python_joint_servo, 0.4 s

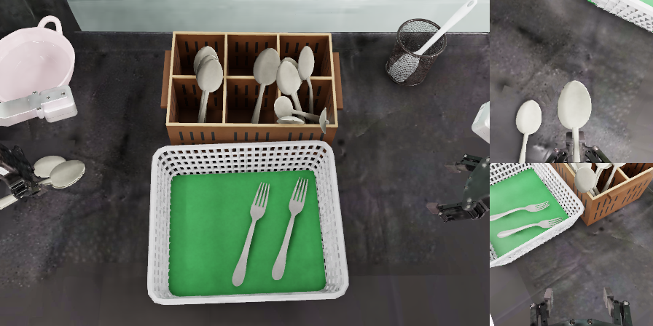R joints 58 78 -69 -96 47 25 46, 442 -279 162, 31 57 -76, 88 -47 0, 66. L joints -91 51 115 -64 -40 28 -62, 466 354 79, -2 -25 -97, -88 -45 14, 8. Camera 152 4 873, 41 2 -91, 2 -100 -1
right.servo_j([1.012, 1.355, -1.212, -1.680, 0.813, 0.430, 0.811])
right.gripper.move(0.066)
left.servo_j([-1.584, 0.887, 2.007, -1.120, -0.692, 0.491, -1.080])
left.gripper.move(0.008)

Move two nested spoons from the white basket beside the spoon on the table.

right.gripper.move(0.067)
left.servo_j([-1.556, 0.830, 2.041, -0.939, -0.633, 0.268, -1.184])
left.gripper.move(0.000)
